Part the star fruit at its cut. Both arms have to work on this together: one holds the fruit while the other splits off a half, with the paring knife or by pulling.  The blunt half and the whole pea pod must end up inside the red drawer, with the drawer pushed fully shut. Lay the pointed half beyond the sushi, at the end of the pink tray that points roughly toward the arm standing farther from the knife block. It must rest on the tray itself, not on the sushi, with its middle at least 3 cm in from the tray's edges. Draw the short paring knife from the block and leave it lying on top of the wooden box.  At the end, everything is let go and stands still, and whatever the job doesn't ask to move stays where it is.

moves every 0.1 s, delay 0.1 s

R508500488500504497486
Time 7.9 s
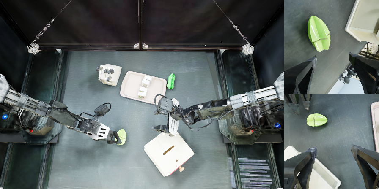C568 R515724309425566504519515597061 L477739291565574483570433475060

R516500475499509495486
R519497466499509495492
R519492464500508496500
R519488465500510496500
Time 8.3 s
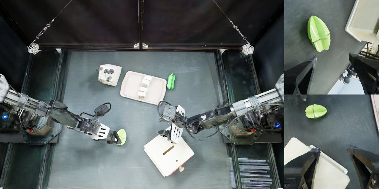C568 R523726300432572513532513594048 L477739291565574483570433475060

R518486464499511496500
R518485463498510496500
R518486463498511496500
R518489464498511496500
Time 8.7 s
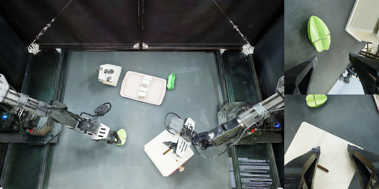C568 R530723289440577522546511588048 L477739291565574483570433475060

R519491462499510496500
R520492462499510495500
R519493462499510495500
R519496462499511495500
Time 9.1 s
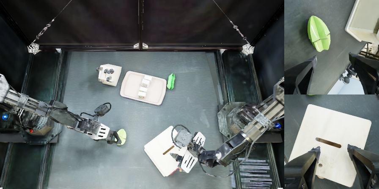C568 R538722277449581530558507581048 L477739291565574483570433475060

R520498462498511495500
R520499463498511495500
R518504464498511495500
R516508469499511495500
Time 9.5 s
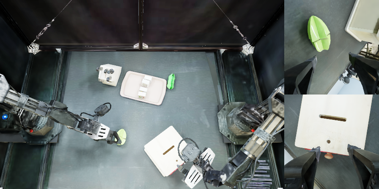C568 R545724266460584536570503571048 L477739291565574483570433475060

R513508472498509495500
R509505479499507497500
R504506487498506498500
R500508493498505499500
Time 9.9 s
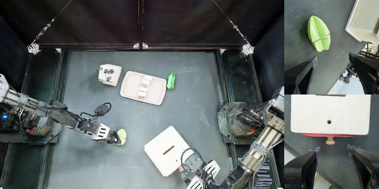C568 R549729259469587539577498564048 L477739291565574483570433475060

R498508495498504499500
R497506496499504500500
R497504497499503500500
R497503497499503500500
